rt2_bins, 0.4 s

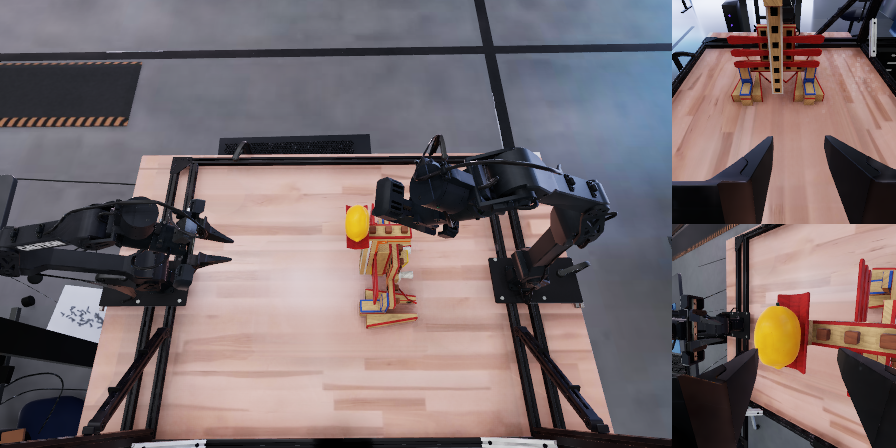R 11 -83 380, 24 59 -77, 3 -80 -60, 55. L -3 241 253, -2 -88 -48, -100 1 1, 37. Camera -301 15 1024, 42 0 -91, -1 -100 0

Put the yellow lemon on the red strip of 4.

0 127 119 131 128 128 128 78 128 128 128 128 128 128 137
